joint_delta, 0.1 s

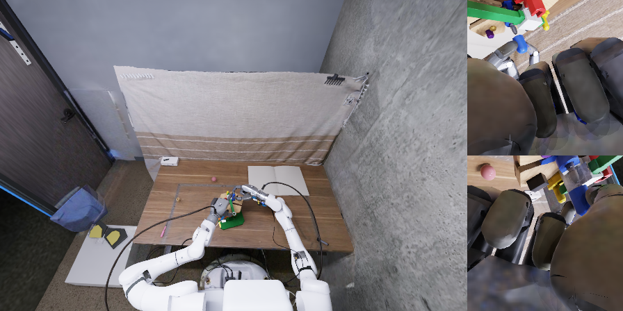R joints -33 -18 -18 -81 -14 21 37, 590 46 229, -18 89 -42, -98 -21 -2, 15, tips -11 -155 232, -8 -174 232, 4 -138 136, 28 -137 128, 36 -151 114. L joints 34 68 56 -152 47 50 -16, 498 77 265, 39 -22 -90, 92 3 39, 91, tips -68 119 222, -69 224 220, -24 140 124, -1 144 121, 16 150 113. Camera -42 73 1317, 67 -2 -74, -2 -100 1

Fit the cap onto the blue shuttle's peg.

R498500499499500499501485m500500500r500500500l500500500 L500500500500500500500502t500500500i500500500
